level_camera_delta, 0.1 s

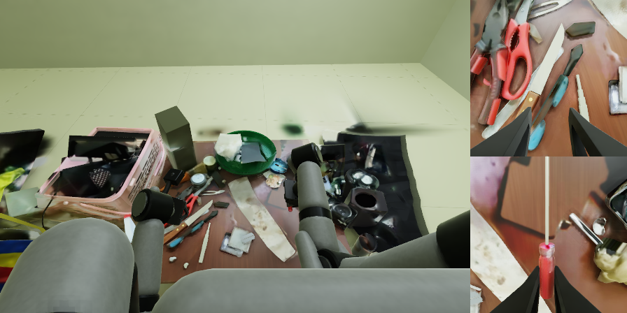R 182 667 418, -18 98 10, 98 18 -6, 12. L -164 615 357, 29 88 38, 93 -16 -35, 34. Base. Camera 725, 0 72 69, 100 0 0

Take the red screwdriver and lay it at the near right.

R491495501500492510488 L513501513495497488494 B500500500
